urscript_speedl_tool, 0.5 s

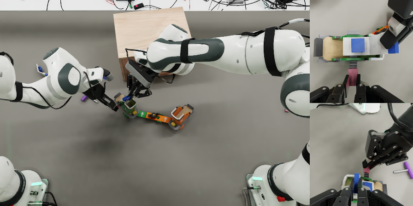R -88 871 406, -53 74 -42, -71 -12 70, 9. L -164 924 376, 50 83 -23, 63 -54 -56, 17. Camera 1028, 2 92 40, 100 -2 0

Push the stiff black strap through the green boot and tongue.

speedl(in_tool([-0.003, 0.000, -0.002, 0.00, 0.00, 0.00]), a=5) # right
rq_move(255) # right
speedl(in_tool([-0.018, 0.002, -0.009, 0.03, -0.06, -0.03]), a=5) # left
rq_move(255) # left
